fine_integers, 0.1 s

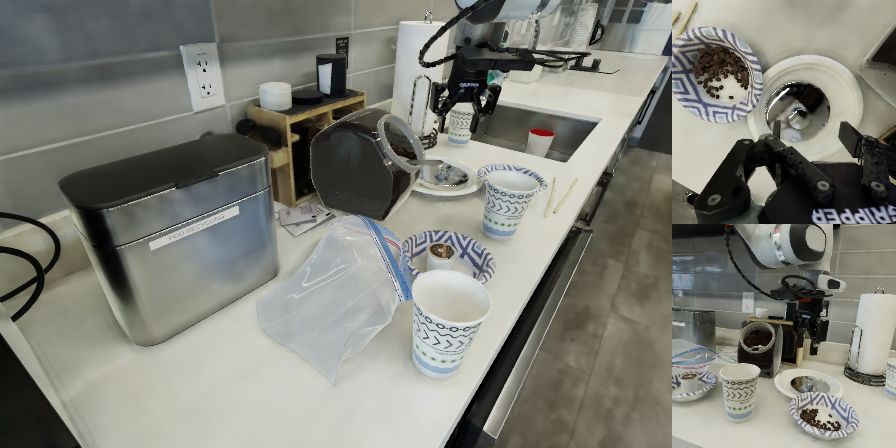R 683 -40 141, 3 1 -100, 38 92 2, 69. Camera 84 562 408, 75 -38 -54, -45 -89 1
68299,-3977,14139,6080,30514,261,6902

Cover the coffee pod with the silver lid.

71163,-4833,9501,5468,30939,-73,6882
